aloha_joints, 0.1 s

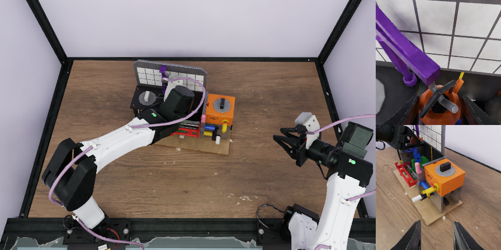R joints -29 46 49 -57 -63 -51, 215 -244 268, 66 66 -37, 71 -71 1, 28. L joints -44 95 69 -13 -33 -25, 393 63 204, 86 -5 -51, -4 -100 3, 37. Camera -178 25 979, 51 -1 -86, 0 -100 1
[-0.766, 1.652, 1.211, -0.228, -0.583, -0.444, 0.38, -0.508, 0.806, 0.862, -1.002, -1.097, -0.897, 0.29]

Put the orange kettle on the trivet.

[-0.772, 1.653, 1.219, -0.260, -0.606, -0.461, 0.00, -0.508, 0.806, 0.862, -1.002, -1.097, -0.897, 0.29]
